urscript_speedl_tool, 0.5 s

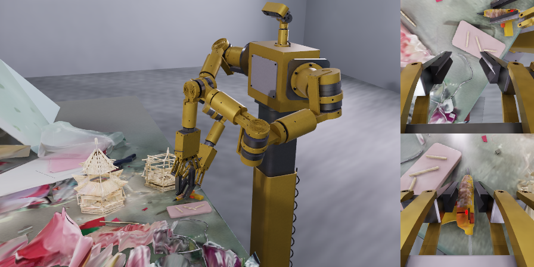R -71 846 1593, -46 74 -49, -72 2 70, 27. L -58 737 1457, -8 99 8, 72 0 69, 50. Camera 869, 0 34 94, 100 0 0

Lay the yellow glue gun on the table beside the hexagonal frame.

speedl(in_tool([0.000, 0.000, 0.000, 0.00, 0.00, 0.00]), a=5) # right
rq_move(126) # right
speedl(in_tool([0.000, 0.000, 0.000, 0.00, 0.00, 0.00]), a=5) # left
rq_move(115) # left
